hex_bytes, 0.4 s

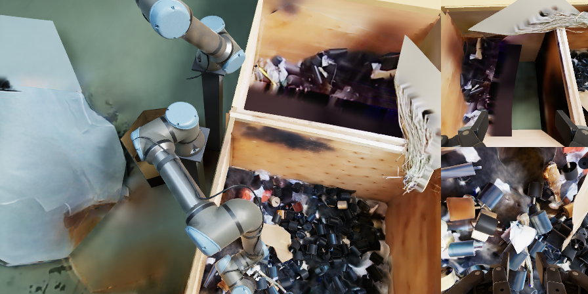R 142 1733 161, 20 93 31, 67 -36 65, 40. L 342 882 1094, 47 88 -11, -23 0 -97, 87. Camera 2229, 0 90 44, 100 0 0

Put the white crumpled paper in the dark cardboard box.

7967FD98A66386D36F8BB800800800800800800010
